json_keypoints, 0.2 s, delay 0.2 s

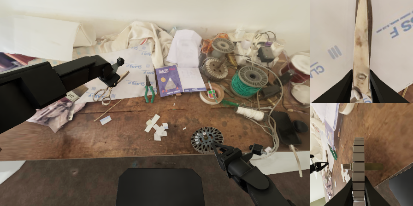R 331 -193 72, 75 31 -58, -44 -42 -79, 14. L 657 251 34, 22 2 -97, -60 -79 -15, 27. Base. Camera 218 27 600, 49 1 -87, 1 -100 -1
{"right": {"points": [240.9, -231.2, 141.9, 338.5, -186.2, 85.7, 323.2, -200.5, 58.3]}, "left": {"points": [630.1, 249.6, 151.2, 643.0, 232.7, 30.7, 671.1, 270.1, 37.8]}, "base": [0.0, 0.0, 0.000]}

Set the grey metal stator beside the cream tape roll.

{"right": {"points": [241.0, -231.1, 147.8, 334.5, -189.7, 84.3, 325.4, -198.0, 68.6]}, "left": {"points": [630.0, 249.9, 150.8, 636.5, 224.5, 28.7, 677.6, 279.1, 39.0]}}
